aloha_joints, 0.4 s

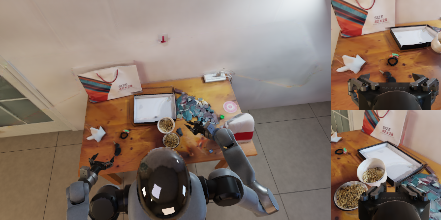R joints -81 48 31 121 14 -36 -37, 444 -175 161, 63 55 -55, 71 -69 12, 19. L joints 128 -71 -74 -135 -29 32 32, 299 336 162, 77 -24 -59, -28 -96 3, 102. Camera -86 -8 1303, 49 -3 -87, -11 -99 -3
[2.240, -1.238, -1.289, -2.363, -0.505, 0.550, 0.555, 1.00, -1.411, 0.845, 0.548, 2.119, 0.249, -0.627, -0.641, 0.19]

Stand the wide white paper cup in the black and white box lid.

[2.240, -1.238, -1.289, -2.363, -0.505, 0.550, 0.555, 1.00, -0.713, 0.516, -0.209, 2.015, 0.693, -0.725, -0.321, 0.18]
